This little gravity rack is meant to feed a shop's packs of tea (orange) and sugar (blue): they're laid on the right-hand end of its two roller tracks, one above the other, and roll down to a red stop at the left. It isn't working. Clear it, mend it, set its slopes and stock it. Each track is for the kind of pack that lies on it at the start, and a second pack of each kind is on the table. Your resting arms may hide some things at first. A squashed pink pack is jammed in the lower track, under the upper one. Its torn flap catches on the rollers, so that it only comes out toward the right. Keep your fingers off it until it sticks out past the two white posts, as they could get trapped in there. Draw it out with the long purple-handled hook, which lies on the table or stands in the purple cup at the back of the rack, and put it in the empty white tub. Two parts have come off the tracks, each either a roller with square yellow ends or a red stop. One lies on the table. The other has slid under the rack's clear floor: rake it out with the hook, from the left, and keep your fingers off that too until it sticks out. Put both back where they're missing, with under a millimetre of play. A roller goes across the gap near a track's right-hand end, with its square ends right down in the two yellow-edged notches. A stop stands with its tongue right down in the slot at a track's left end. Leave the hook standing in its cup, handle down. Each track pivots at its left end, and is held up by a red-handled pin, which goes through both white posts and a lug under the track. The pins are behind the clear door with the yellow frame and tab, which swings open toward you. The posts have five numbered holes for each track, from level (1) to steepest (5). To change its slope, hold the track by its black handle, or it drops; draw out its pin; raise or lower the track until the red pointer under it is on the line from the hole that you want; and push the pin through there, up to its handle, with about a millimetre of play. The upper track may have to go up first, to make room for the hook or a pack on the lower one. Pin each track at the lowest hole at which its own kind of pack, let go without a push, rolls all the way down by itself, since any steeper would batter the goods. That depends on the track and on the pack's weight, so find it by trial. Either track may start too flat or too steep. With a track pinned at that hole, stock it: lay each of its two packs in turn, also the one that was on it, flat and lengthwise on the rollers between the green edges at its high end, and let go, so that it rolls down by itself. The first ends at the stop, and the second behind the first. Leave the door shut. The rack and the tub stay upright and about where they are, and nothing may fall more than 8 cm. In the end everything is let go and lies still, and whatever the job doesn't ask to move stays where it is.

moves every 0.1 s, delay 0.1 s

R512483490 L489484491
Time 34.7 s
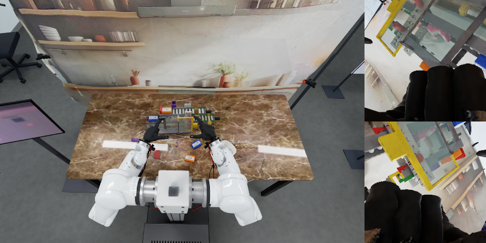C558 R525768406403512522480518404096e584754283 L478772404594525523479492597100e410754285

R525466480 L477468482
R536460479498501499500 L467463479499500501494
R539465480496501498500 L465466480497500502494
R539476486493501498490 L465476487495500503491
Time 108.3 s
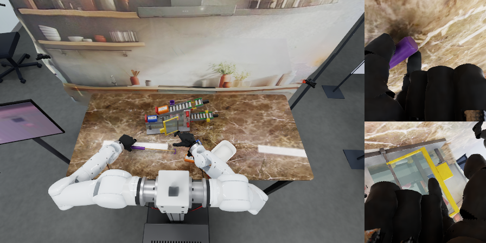C558 R495782392406534505493496400047e591751299 L418808397518598497514501599022e377722302

L478476508497498496490
L467490510496496496490
L463499511497496497490
L461503511497495497490
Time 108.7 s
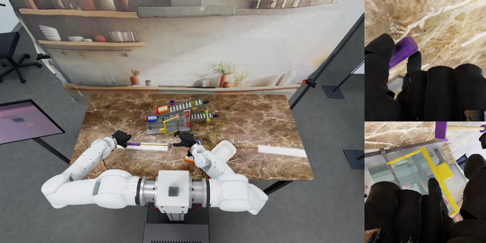C558 R495782392406534505493496400047e591751299 L407804400524597492511506599022e375717303

L474502508499496497490
L473501507500496499490
L469502505500496499490
L462501506500495500490
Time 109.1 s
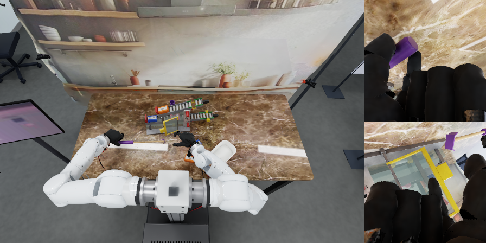C558 R495782392406534505493496400047e591751299 L395805403527596491506507600022e375718304

L473500505500496500490
L473499504501496501490
L469500504502495501490
L462500504502494503490
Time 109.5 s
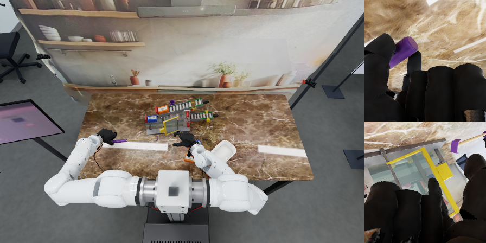C558 R495782392406534505493496400047e591751299 L383805405526596494500507600022e375719305

L474500503501496502490
L474499504502496502490
L469499505503495503490
L466499505503493504490
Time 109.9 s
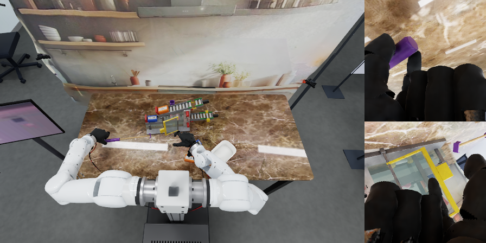C558 R495782392406534505493496400047e591751299 L373805406524597497494504600022e376720306

L474499505503495503490
L483500510502495502490
L489500514501494501490
L493500514501494501490
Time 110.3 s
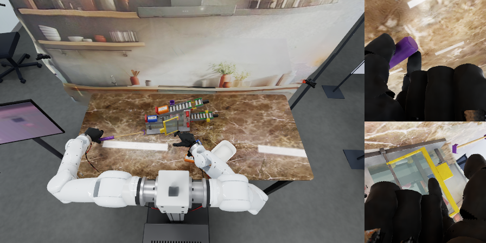C558 R495782392406534505493496400047e591751299 L363805409520598502486501599022e377722308

L493500512500495501490
L494500509500497500490
L495499508501497500490
L496500507
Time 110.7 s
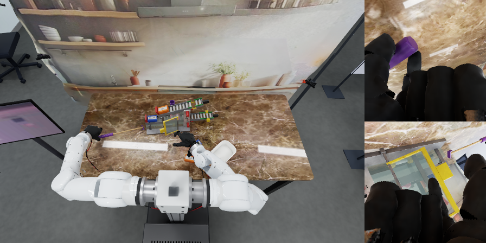C558 R495782392406534505493496400047e591751299 L360805414519598504479500598022e379724311

L497501507500498501490
L496500507500497501490
L497500506
L498500503
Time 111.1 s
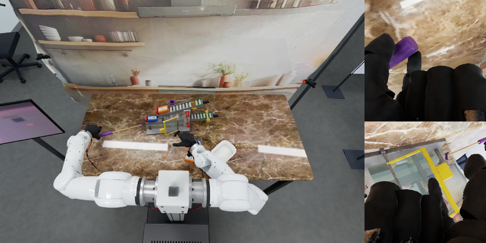C558 R495782392406534505493496400047e591751299 L359805416518598505476500597022e380725312

hold
hold
hold
L513501508499501501490
L525501516498502502490
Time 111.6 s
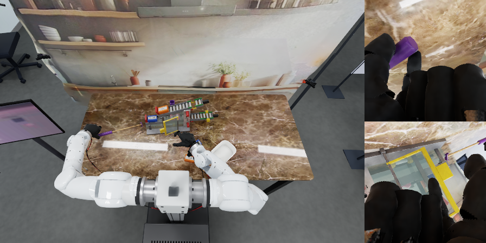C558 R495782392406534505493496400047e591751299 L359806417516599503476501597022e381726314

L534499522500505501490
L533498522501506500490
L531498519501506499490
L529499518501505500490
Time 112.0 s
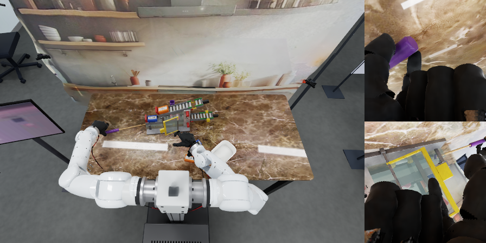C558 R495782392406534505493496400047e591751299 L371806423515599502482501598022e383728317

L529498519501505500490
L528498517500504499490
L528498516500504499490
L532499516501504499490
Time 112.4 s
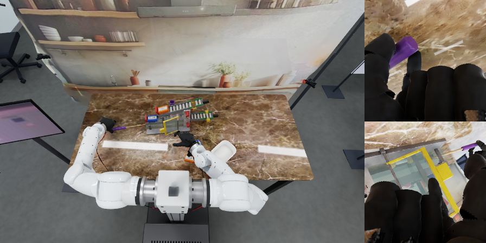C558 R495782392406534505493496400047e591751299 L382806429516599501488501599022e386731321

L530500513501503499490
L530500511500503500490
L532501511500502500490
L531500510501502499490
